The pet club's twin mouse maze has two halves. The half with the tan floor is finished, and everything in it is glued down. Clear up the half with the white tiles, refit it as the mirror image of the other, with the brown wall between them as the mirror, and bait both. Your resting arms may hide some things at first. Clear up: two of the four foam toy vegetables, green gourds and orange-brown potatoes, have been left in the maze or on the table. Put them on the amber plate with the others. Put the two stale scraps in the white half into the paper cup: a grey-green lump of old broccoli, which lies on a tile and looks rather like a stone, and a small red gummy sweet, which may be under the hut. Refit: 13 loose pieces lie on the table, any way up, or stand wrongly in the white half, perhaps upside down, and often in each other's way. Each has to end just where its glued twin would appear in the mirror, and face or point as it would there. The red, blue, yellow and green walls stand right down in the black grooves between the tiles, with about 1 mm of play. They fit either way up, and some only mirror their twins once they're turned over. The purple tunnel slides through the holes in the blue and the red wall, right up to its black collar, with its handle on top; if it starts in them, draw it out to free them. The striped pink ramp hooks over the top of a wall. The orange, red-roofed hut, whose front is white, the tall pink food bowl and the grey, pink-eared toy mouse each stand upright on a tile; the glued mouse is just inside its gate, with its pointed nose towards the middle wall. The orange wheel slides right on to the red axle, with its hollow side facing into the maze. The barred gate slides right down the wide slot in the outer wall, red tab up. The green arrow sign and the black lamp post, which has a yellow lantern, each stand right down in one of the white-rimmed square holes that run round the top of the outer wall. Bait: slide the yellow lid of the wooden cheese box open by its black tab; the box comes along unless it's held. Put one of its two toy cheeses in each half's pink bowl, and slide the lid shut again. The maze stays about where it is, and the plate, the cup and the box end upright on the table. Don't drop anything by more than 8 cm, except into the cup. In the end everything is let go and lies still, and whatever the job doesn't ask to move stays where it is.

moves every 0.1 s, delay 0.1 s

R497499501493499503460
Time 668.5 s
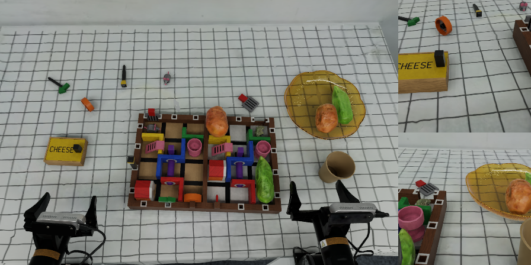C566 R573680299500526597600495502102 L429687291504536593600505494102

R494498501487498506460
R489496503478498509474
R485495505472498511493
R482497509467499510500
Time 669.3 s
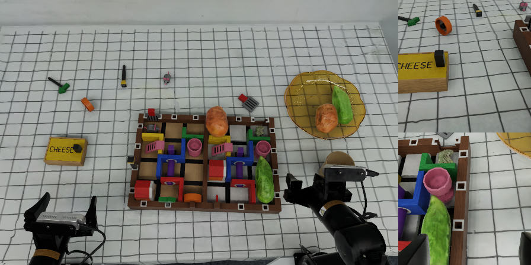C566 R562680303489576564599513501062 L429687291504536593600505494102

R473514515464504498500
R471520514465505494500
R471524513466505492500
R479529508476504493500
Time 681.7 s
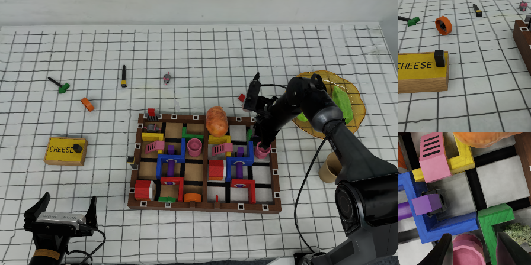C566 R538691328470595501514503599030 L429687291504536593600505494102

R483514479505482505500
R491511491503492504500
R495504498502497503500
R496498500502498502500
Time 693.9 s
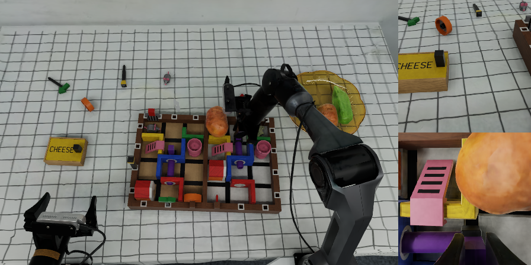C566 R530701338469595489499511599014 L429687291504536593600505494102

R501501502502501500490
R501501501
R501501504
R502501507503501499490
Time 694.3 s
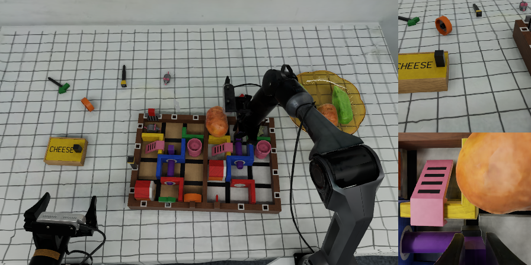C566 R530701338469595489499511599015 L429687291504536593600505494102

R502501508503501499490
R502501511504501500490
R502501514505501500490
R502501515505501499490
R502501518506502499490
R503501521507502500490
R503501522508502500490
R503501525509502499490
R503501527510503499490
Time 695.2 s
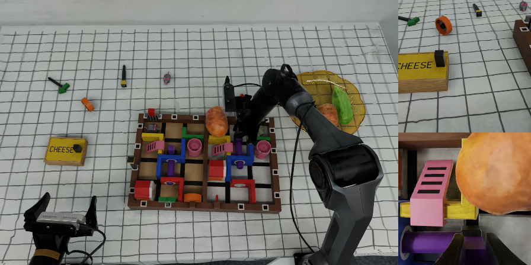C566 R530701338469595489499511599015 L429687291504536593600505494102

R504501529510503500490
R504501531511503500490
R504501534512503500490
R504501535513504500490
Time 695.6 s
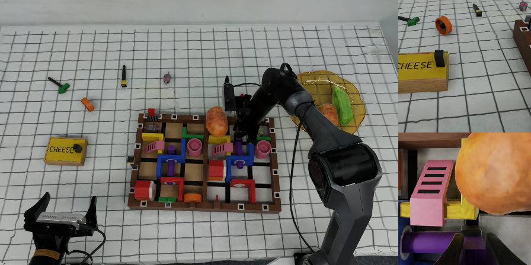C566 R530701338469594488499513599015 L429687291504536593600505494102

R504501535513504500490
R504501534513504500490
R504501534513504500490
R504501534514504500490
R504501534514504500490
R504501534513504500490
R504501534513504500490
R504501534514504500490
R504500524514504500490
R503500514514504500490
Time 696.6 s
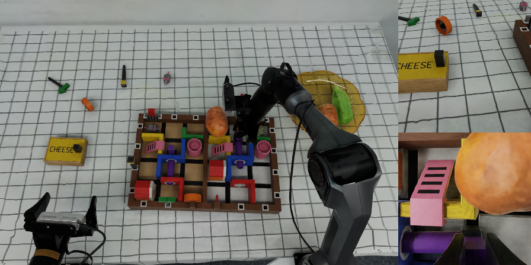C566 R530701338469595489499511599014 L429687291504536593600505494102

R502499506513504499490
R502498500511503499490
R502498500508502499490
R502498500506501499490
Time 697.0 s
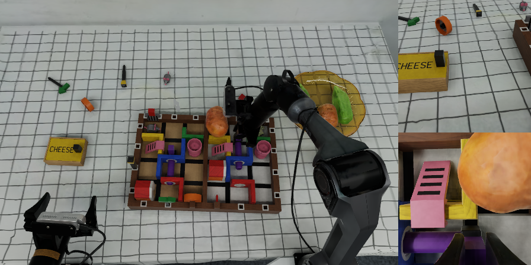C566 R531701338469595498502503600014 L429687291504536593600505494102

R502499501504500499490
R502499501
R502499506
R502499510
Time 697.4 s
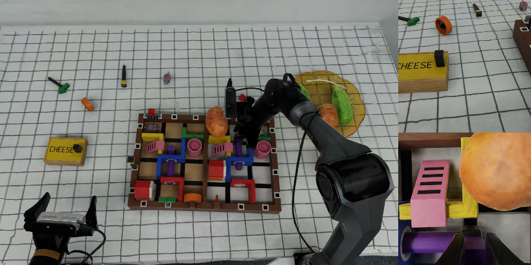C566 R531701337469595499503502600014 L429687291504536593600505494102

R502498513
R502498517
R502498520
R503498523504501500490
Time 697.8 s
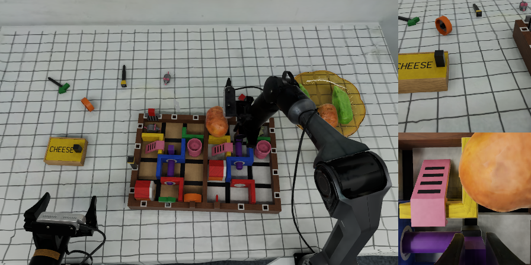C566 R531701338470595495501505600014 L429687291504536593600505494102

R503499526505502500490
R503499528506502500490
R503499529507503500490
R503498530509503500490
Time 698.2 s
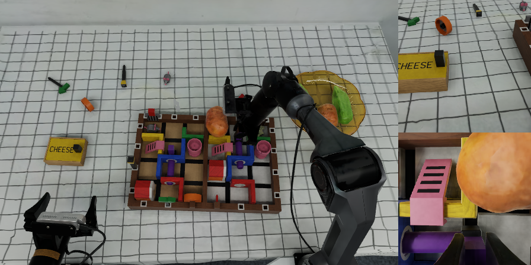C566 R531701338470595491499510600014 L429687291504536593600505494102

R503499529510503500490
R503499529511503500490
R503498528511503500490
R503499528511504500490
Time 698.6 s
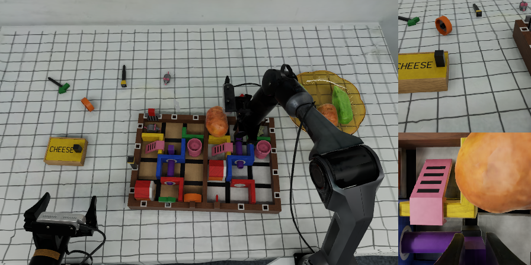C566 R531701338470595490499510599014 L429687291504536593600505494102

R503499528511504500490
R503499528511503500490
R503499528511503500490
R503499528511503500490
R502499517511503500490
R502500506511503500490
R502499499513503500490
R501498493514503500490
R501497495513502500490
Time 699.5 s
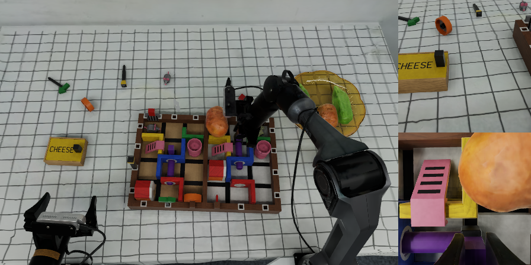C566 R531700337469595502503498600014 L429687291504536593600505494102

R501496496510501499490
R501497498506499499490
R501499499504499499490
hold
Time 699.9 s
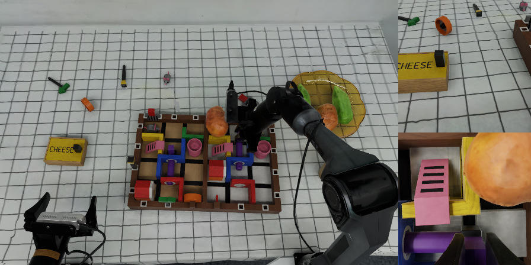C566 R531700337469595508504493600014 L429687291504536593600505494102

hold
hold
hold
hold
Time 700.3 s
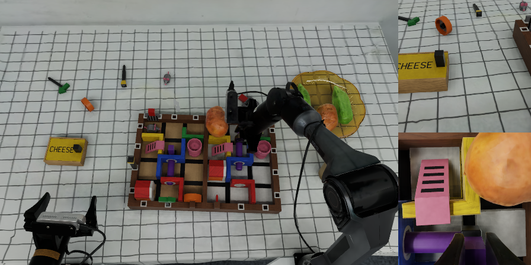C566 R531699336469595509504492600014 L429687291504536593600505494102

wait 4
R501499501
R501498502
R501498505
R501498508
R501498509
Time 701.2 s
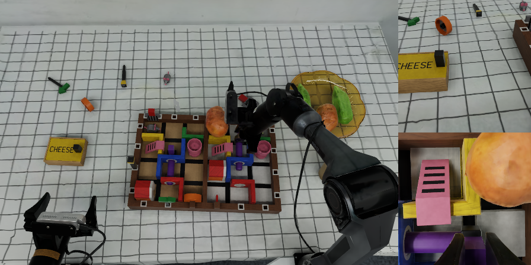C566 R531699336469595509503491600014 L429687291504536593600505494102

R501497511
R501497514
R501496514
R502496515
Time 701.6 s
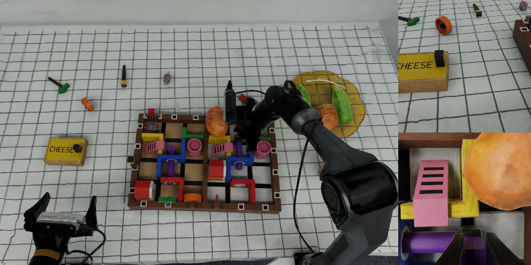C566 R530699338470595507501493600014 L429687291504536593600505494102

R502496516
R503496516
R503496516
R503496517
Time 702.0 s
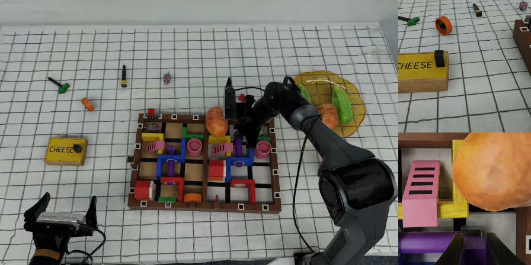C566 R531699340470595507501493600014 L429687291504536593600505494102

R502496516
R502496516
R503496516
R503496515
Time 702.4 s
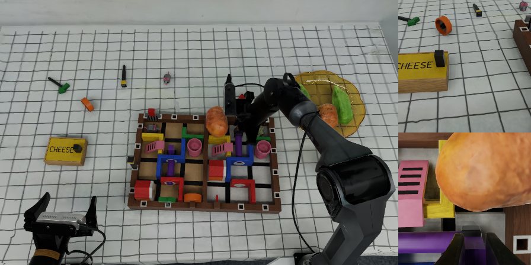C566 R531699343470595508501492600014 L429687291504536593600505494102

R503496512
R502496508
R502494506
R502494506
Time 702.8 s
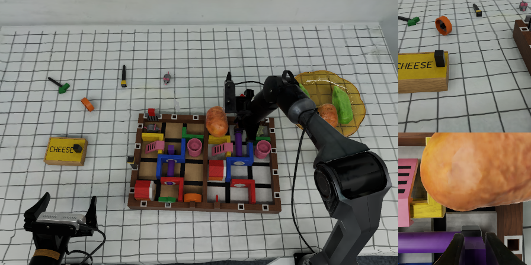C566 R531700344470595508501492600014 L429687291504536593600505494102

R502494506
R502493506
R501494504
R501496501
hold
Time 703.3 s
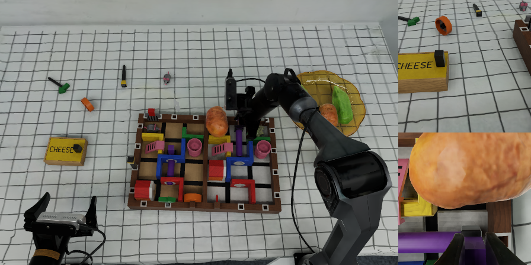C566 R531699346470595510502490599014 L429687291504536593600505494102

hold
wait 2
R499491499
R499482499
R499476499
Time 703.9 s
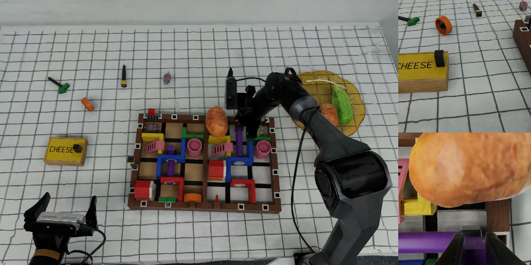C566 R531697346470595509502491600015 L429687291504536593600505494102

R500472499
R502467499
R503464499502501500490
R525465498501513499490
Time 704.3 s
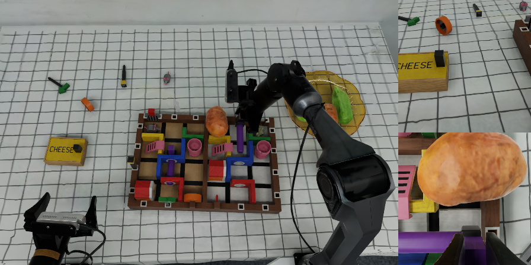C566 R531688346470595509502491600015 L429687291504536593600505494102

R546467498500524499490
R565472494499533499490
R573478489498537498490
R573484482498539499490
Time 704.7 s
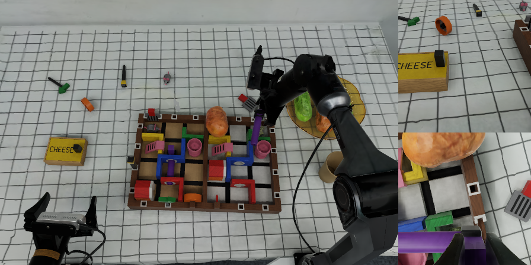C566 R552677346476595520537490592015 L429687291504536593600505494102

R570486478498539499490
R567487473499539499490
R564488470499539500490
R561489466499540500490
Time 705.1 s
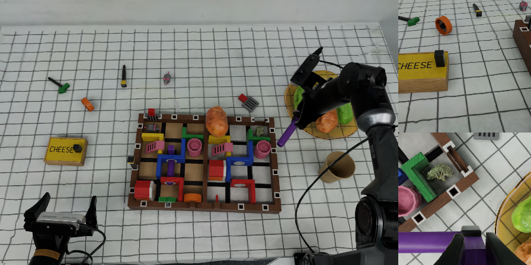C566 R574672339487596527573491568015 L429687291504536593600505494102

R558490463500540500490
R554492459500540500490
R551494456500539500490
R546495453501539500490
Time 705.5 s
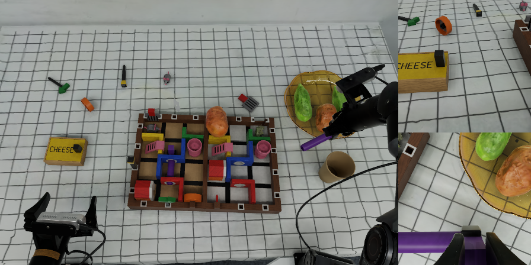C566 R591668328498595530593491534015 L429687291504536593600505494102

R543497451501539500490
R538498450502540500490
R535499449502540500490
R530500447503539500490
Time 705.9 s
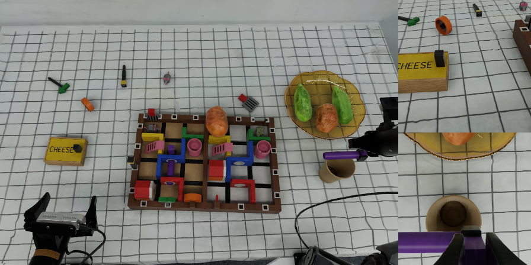C566 R604667313512595529599491490015 L429687291504536593600505494102

R527502446503539500490
R523504446504539500490
R519506446504539500490
R516512447504539499490
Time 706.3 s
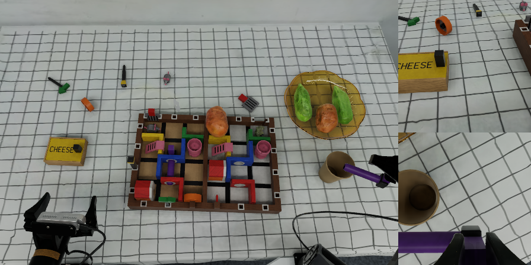C566 R613667296524594525585492448015 L429687291504536593600505494102

R514518448504539499490
R514537457503535498490
R515553466503530498490
R510567480502519498490
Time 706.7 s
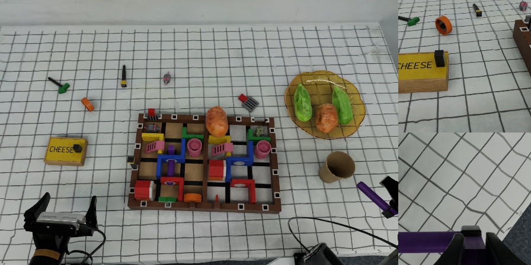C566 R617677280531594515558494419015 L429687291504536593600505494102

R505572490501509498490
R500560497500502498490
R498547499500500499490
R499527500
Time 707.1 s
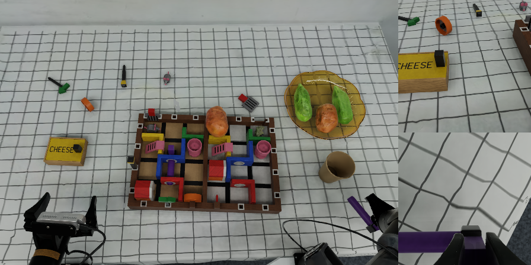C566 R617697277533594512550494414015 L429687291504536593600505494102

R500514501
R501506501
R500504501
R500504501
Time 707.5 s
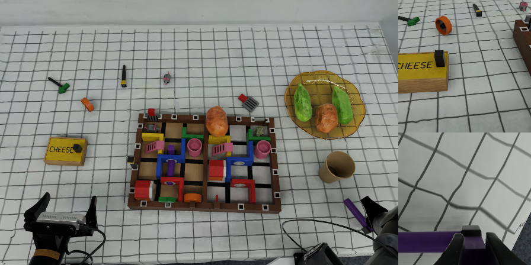C566 R617699277533593513550494414015 L429687291504536593600505494102

R500504501
R500503501
hold
hold
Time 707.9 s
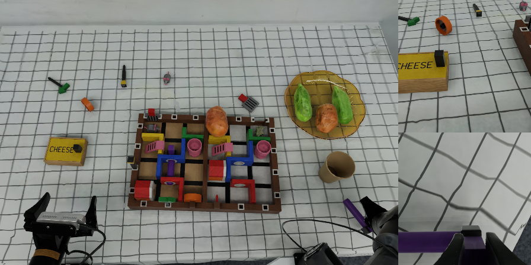C566 R617700277534593513551494414015 L429687291504536593600505494102

hold
hold
R500505500
R500511499
R500514500
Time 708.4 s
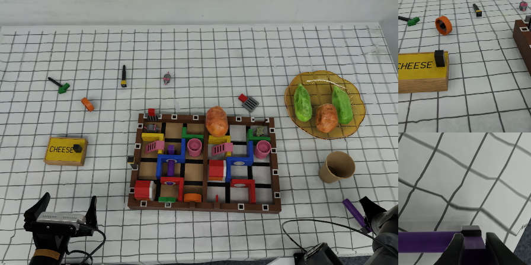C566 R617702277533593513551493414015 L429687291504536593600505494102

R500514500
R501509500
R501504500
R501500500501500499514
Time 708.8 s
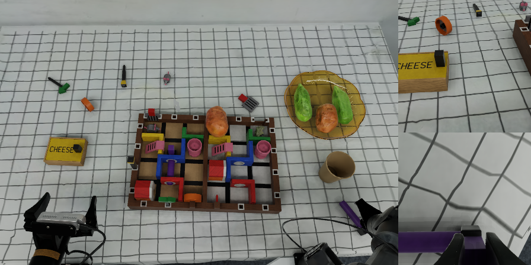C566 R617706277534593513551493414015 L429687291504536593600505494102

R501500500500500500513
R500500500500500500511
hold
hold
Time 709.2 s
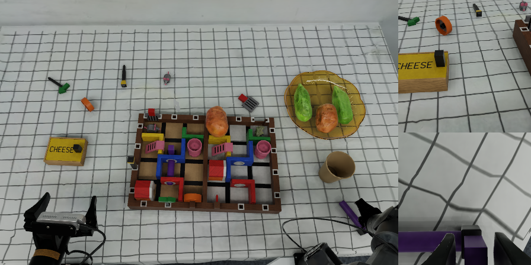C566 R617706277534593513551494414026 L429687291504536593600505494102

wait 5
R497488499
R493476498
R494458503500499501500
R497443510500497500500
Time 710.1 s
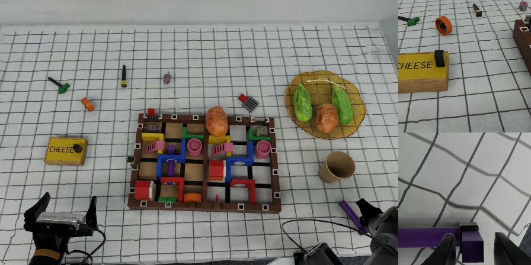C566 R616700276533594512551493414026 L429687291504536593600505494102

R496446534501489501540
R493454555501482501540
R485466569502479502538
R480475573501479502519
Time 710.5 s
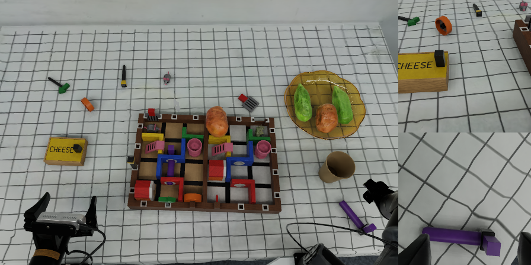C566 R614684291532593519566493425072 L429687291504536593600505494102

R471482572501480503507
R465484570501481502500
R457487566501481502500
R452488563500482502500
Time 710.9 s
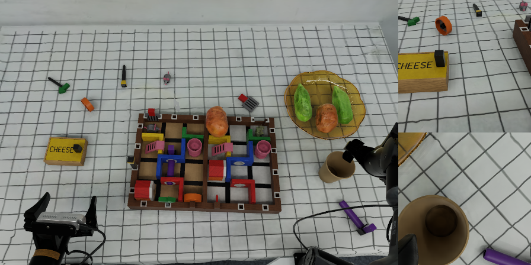C566 R603680315523594526582496443078 L429687291504536593600505494102

R446491557500482501500
R442493552500483501500
R437495545500483501500
R434496541500484501500
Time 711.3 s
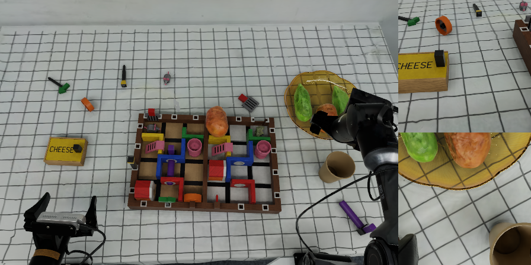C566 R580678335514594531593497464078 L429687291504536593600505494102

R430498534500484501500
R428499530500485500500
R425501523500485500500
R424501518500485501500
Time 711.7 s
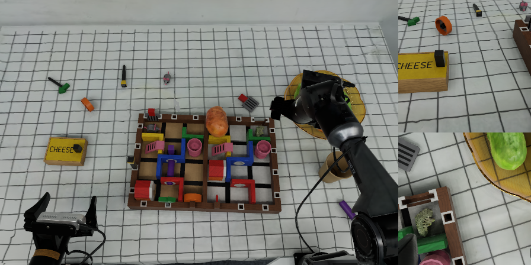C566 R555680344507594533599498483078 L429687291504536593600505494102

R423503511499486501500
R422503506499486501500
R423505499499487501500
R425506495500487501500
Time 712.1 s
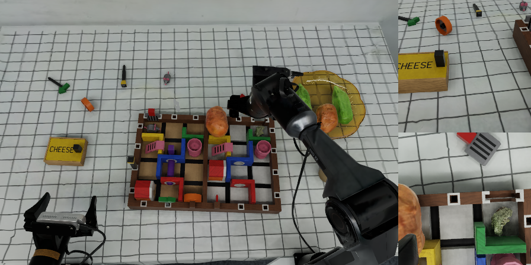C566 R532682346501595533600499498078 L429687291504536593600505494102

R447514494500491500500
R468521495500495500500
R487515499
R496507502
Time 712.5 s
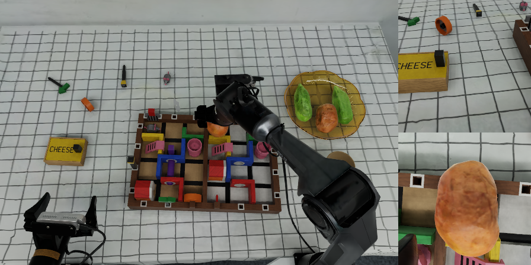C566 R517688343498595531600500507078 L429687291504536593600505494102

R499501502
hold
hold
hold
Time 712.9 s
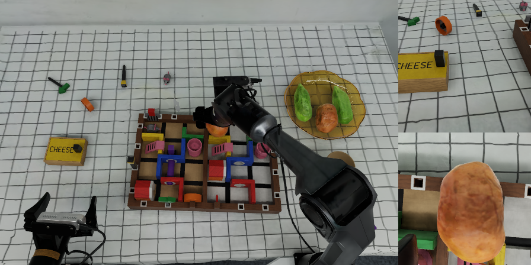C566 R517688344498595532600500507078 L429687291504536593600505494102

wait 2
R498499499501499493500
R495499498501498487500
R495497498502498484500
R496495498502499483500
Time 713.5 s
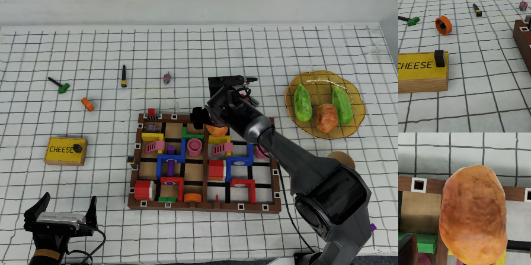C566 R515689344506594535599490510079 L429687291504536593600505494102

R500495499501500489500
R502496500500501494500
R503497500500501497500
R503498500
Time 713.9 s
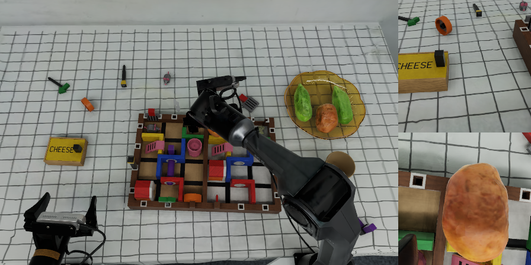C566 R514688343514592536598481511079 L429687291504536593600505494102

R502498500
R502498500
R501498499
hold
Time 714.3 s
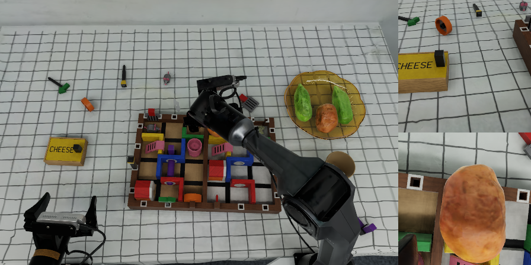C566 R515688343515592536598480510079 L429687291504536593600505494102

hold
hold
hold
R499502499502502497500
R498504498505503494500
